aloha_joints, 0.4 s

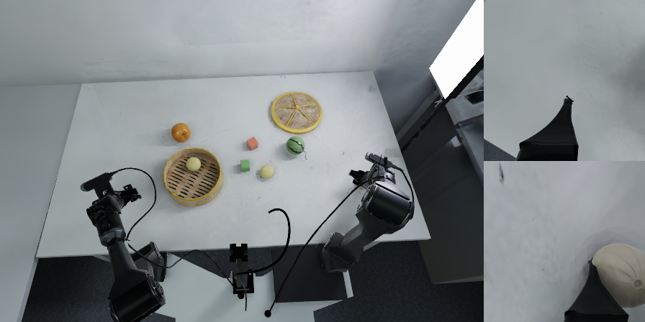R joints -34 91 -36 3 20 -3, 251 -470 31, 28 -18 -94, -56 -83 0, 42. L joints 31 50 -31 -5 43 5, 195 401 151, 47 24 -85, 45 -89 0, 75. Camera -163 -1 1053, 46 -1 -89, -5 -100 -1
[0.536, 0.870, -0.544, -0.083, 0.747, 0.095, 0.75, -0.594, 1.594, -0.636, 0.045, 0.343, -0.047, 0.42]

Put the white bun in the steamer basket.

[0.536, 0.870, -0.544, -0.083, 0.747, 0.095, 0.76, -0.231, 1.338, -0.610, 0.017, 0.564, -0.020, 0.00]
